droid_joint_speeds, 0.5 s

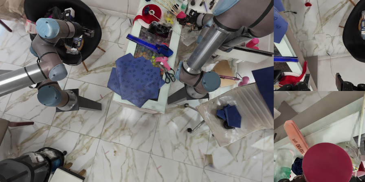R joints 59 -69 141 -187 -42 -57, 548 -421 77, 63 49 -60, -61 80 1, 58. L joints 26 -117 135 -138 -72 -28, 368 219 265, 50 -29 -82, 50 86 0, 53. Camera -165 -27 1014, 18 -1 -98, -9 -100 -1

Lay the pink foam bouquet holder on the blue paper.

[-0.05, -0.09, 0.02, 0.02, 0.14, 0.01, 0.80, 0.00, 0.00, 0.00, 0.00, 0.00, 0.00, 0.40]
